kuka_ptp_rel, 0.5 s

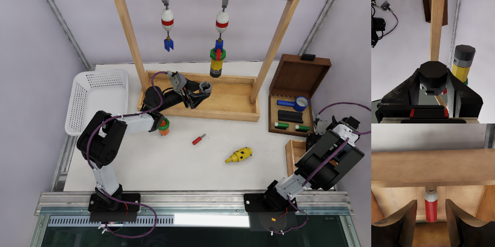R joints -49 89 52 -43 -7 -38, 174 -502 30, 21 -4 -98, -16 -99 1, 39. L joints -32 105 56 64 38 -10, 371 -49 243, 33 -92 20, 94 34 -1, 47. Camera -180 3 948, 50 2 -87, 0 -100 -2

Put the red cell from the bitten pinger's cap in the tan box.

R: PTP_REL {A1 3.41, A2 -3.10, A3 14.96, A4 -20.99, A5 -0.19, A6 -6.30}
R: GRIP(40.4)
L: GRIP(32.2)
